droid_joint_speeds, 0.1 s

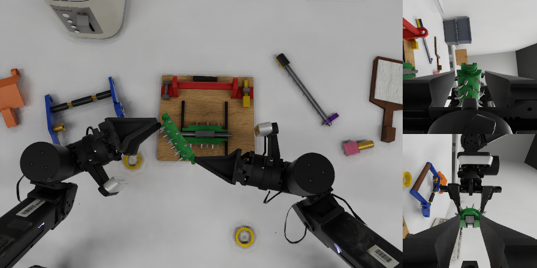R joints 32 83 31 50 -47 82, 249 5 188, 17 98 -1, -11 3 99, 27. L joints -12 86 26 67 54 89, 316 93 195, 42 -91 7, -11 3 99, 45. Camera 160 5 759, 24 0 -97, 2 -100 0

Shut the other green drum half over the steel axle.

[0.00, 0.00, 0.00, 0.00, 0.00, 0.00, 1.00, -0.07, 0.07, 0.07, -0.01, -0.08, 0.02, 0.48]
